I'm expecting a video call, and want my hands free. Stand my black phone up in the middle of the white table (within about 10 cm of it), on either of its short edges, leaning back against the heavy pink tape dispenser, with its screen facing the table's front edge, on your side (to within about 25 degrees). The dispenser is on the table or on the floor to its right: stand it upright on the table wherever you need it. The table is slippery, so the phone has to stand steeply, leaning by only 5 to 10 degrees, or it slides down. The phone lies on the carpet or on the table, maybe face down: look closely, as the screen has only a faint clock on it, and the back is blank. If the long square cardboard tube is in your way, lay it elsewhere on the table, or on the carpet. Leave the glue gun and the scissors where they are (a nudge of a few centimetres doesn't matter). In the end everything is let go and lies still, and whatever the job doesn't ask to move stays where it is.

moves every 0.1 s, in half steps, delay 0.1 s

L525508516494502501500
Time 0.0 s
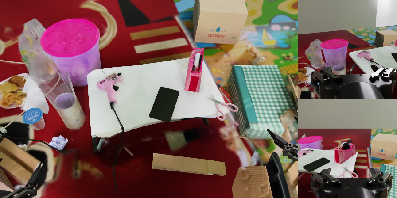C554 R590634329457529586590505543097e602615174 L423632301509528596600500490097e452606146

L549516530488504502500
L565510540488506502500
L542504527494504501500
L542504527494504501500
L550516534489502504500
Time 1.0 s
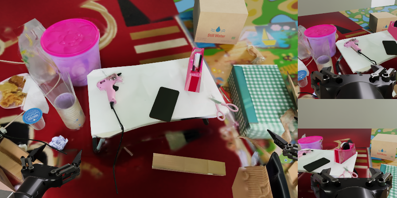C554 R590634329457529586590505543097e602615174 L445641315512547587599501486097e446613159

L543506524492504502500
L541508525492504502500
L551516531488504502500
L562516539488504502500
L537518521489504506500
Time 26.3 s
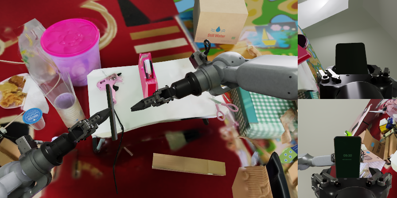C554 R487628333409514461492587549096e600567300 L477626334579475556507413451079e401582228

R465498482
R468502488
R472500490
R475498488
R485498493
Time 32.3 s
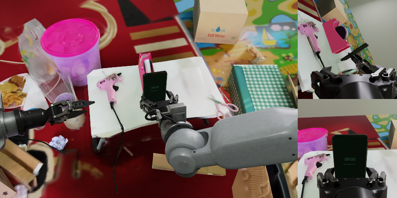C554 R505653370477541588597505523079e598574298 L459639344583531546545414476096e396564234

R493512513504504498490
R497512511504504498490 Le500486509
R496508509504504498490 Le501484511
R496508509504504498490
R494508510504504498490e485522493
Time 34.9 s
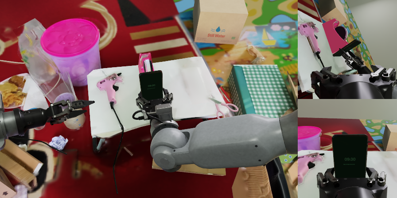C554 R503660378484538591598498518079e589583296 L458639344583530547545414476096e396562235

R503504501
R503504501
R503504501
R503504501
R503504501
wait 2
R502498499
R503494496
R503494496495502498500
R501496497490500499500
R500496500493500499500
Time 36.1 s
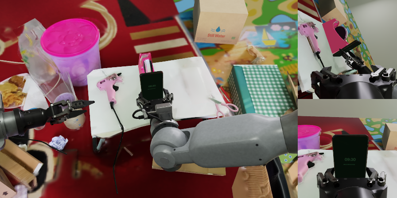C554 R503660378485540590598498518079e589583296 L458639344583530547545414476096e396562235

R498498501
R497500499e503512494
R497502499e505514493
hold
R503504501
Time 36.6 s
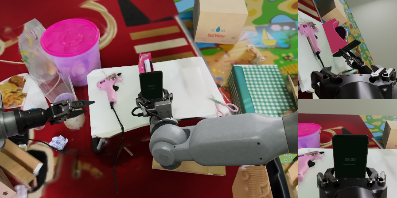C554 R503660378485542590598498518079e590583296 L458639344583530547545414476096e396562235

R502504499
hold
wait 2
R502502499500500500514
hold
R500500500500500500496
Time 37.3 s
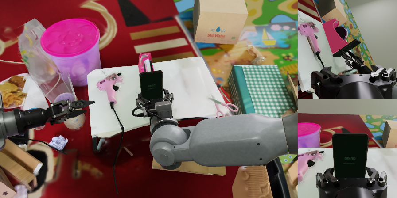C554 R503661378485542590598498518086e590584295 L458639344583530547545414476096e396562235

R498498501500500500495
R498498501500500500495
hold
hold
hold
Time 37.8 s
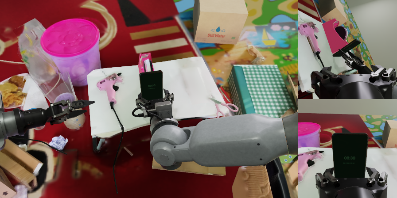C554 R503661378485542590598498518083e590584295 L458639344583530547545414476096e396562235

R499498503500500500514
R498498501500500500514
R498498501500500500510
hold
hold
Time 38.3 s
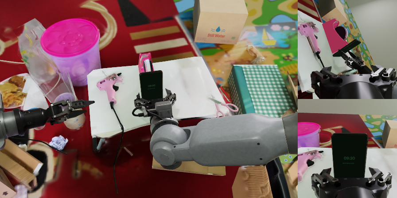C554 R504661378485542589598498517096e590584295 L458639344583530547545414476096e396562235

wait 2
R503488473
R509476445
R505482454
R507484455e527506492
R514474447e533508489
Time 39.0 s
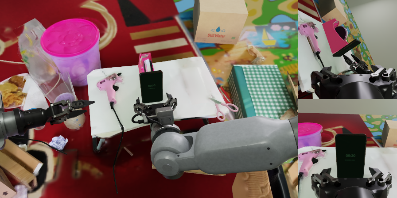C554 R504657370485542590598497517096e593583295 L458639344583530547545414476096e396562235

R510478435
R506488460
R505490468
R510490467
R506490465
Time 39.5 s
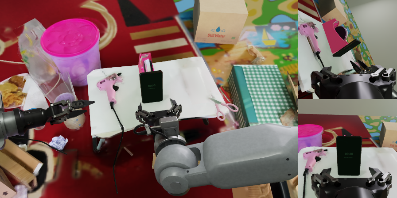C554 R506652361486542590599498517096e598583294 L458639344583530547545414476096e396562235

R506492474e517512489
R506492478e516514487
R508496482
R505494484
R506496485
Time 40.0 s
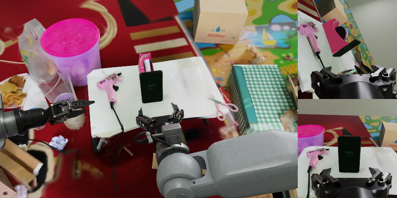C554 R507649354485542590598498517096e600585293 L458639344583530547545414476096e396562235

R505498484
R507498483e512514489
R505502488e511516487
R506504494
R504500500
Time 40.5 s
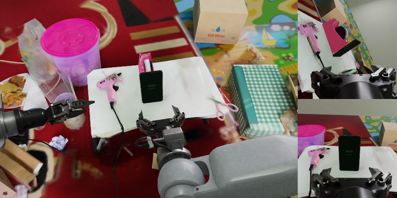C554 R507649351485542589598498518096e601586291 L458639344583530547545414476096e396562235

R504502498
R504502498
R504502498
hold
hold
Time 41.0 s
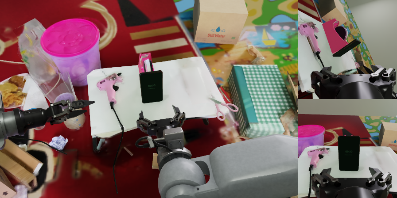C554 R507649351485542589598498517096e602587291 L458639344583530547545414476096e396562235

hold
hold
hold
hold
hold
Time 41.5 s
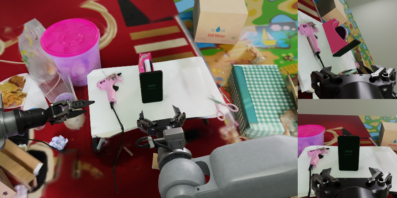C554 R507649351485542589598498517096e602587291 L458639344583530547545414476096e396562235

hold
hold
hold
hold
hold
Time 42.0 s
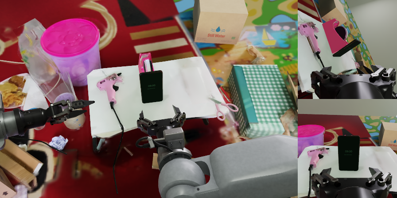C554 R507649351485542589598498517096e602587291 L458639344583530547545414476096e396562235

done
